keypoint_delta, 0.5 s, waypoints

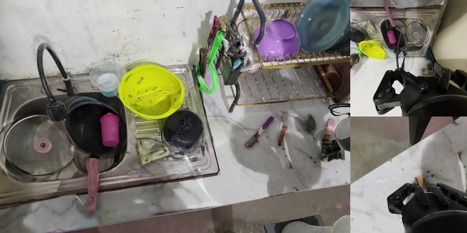R 622 773 237, -1 100 -9, -93 2 35, 21. L -408 394 158, -6 87 49, -99 3 -16, 87. Camera 794, 6 89 45, 100 -7 0

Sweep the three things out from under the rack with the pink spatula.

R501503503478500507517499492 L500500500496500499504500501
